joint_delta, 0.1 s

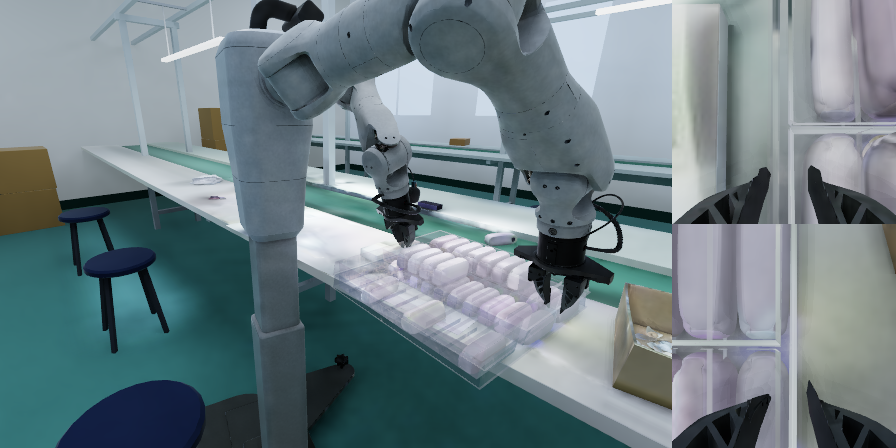R joints -141 18 104 -92 96 38 4, 388 -448 55, 23 4 -97, 19 -98 0, 26. L joints 177 94 -148 -101 -173 -32 63, 319 -79 56, 32 7 -94, 20 -98 0, 26. Camera -215 -775 395, 41 86 -31, 90 -43 0

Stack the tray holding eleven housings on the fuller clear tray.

R589465477476473561503506 L468485474475486506522508
